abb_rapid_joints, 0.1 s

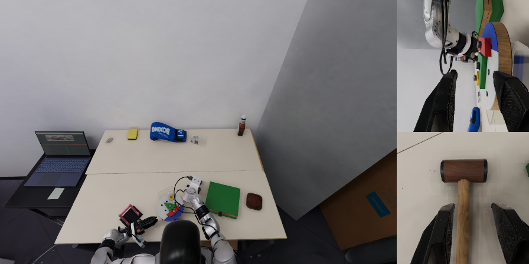R joints -56 2 20 32 65 28 -72, 403 -43 38, 64 -22 -74, -41 -91 -8, 36. L joints -6 69 -27 18 75 -55 67, 209 166 100, 41 -91 1, -2 -2 -100, 34. Camera -62 -44 1023, 69 -2 -73, -3 -100 0
T_ROB_R: MoveAbsJ [-56.4,1.7,19.7,31.7,64.9,28.2,-71.8], vmax, fine, tool0;
T_ROB_R: g_MoveTo 35.9;
T_ROB_L: MoveAbsJ [-6.5,68.6,-26.9,18.0,75.3,-54.7,67.2], vmax, fine, tool0;
T_ROB_L: g_MoveTo 33.7;

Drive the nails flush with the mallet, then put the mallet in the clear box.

T_ROB_R: MoveAbsJ [-57.6,1.7,20.0,31.4,64.3,27.6,-72.0], vmax, fine, tool0;
T_ROB_R: g_MoveTo 36.2;
T_ROB_L: MoveAbsJ [-9.4,66.2,-29.1,24.2,80.7,-53.9,71.5], vmax, fine, tool0;
T_ROB_L: g_MoveTo 34.3;
